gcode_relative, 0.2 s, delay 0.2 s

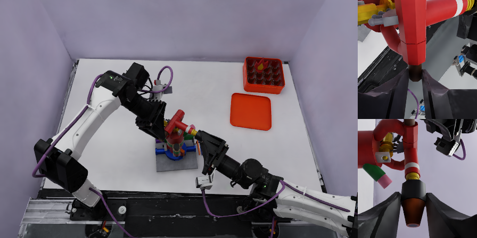R 184 -65 251, 56 83 5, -3 -4 100, 32. L 194 69 257, -15 -65 -75, -41 -64 64, 17. Camera -166 15 965, 51 0 -86, 0 -100 0

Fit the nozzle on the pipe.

T1 G91 G1 X1.6 Y1.6 Z-0.7 A0.0 B0.0 C0.0 S0.0
T2 G91 G1 X0.0 Y0.0 Z0.0 A0.0 B0.0 C0.0 S0.0
